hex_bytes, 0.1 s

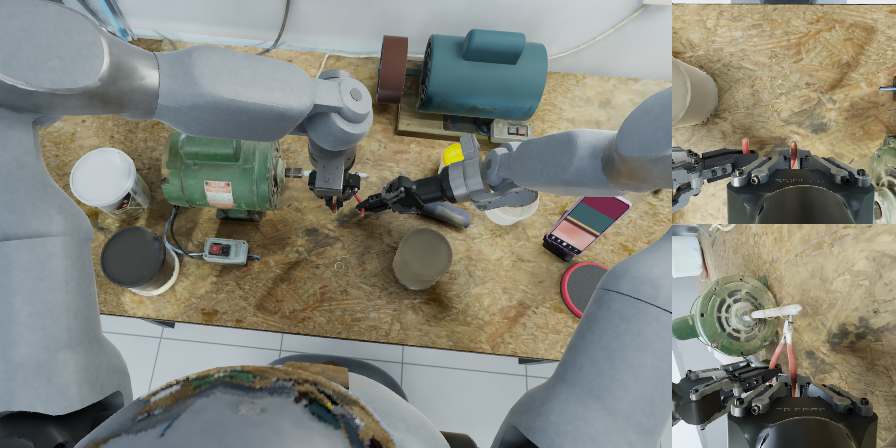R 51 830 339, -85 52 -2, 51 83 -22, 8. L -2 831 337, 1 100 -9, -100 1 9, 9. Camera 941, 0 94 34, 100 0 0

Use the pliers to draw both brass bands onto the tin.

800800800800800800FFF7FB7FA800800800800FFF
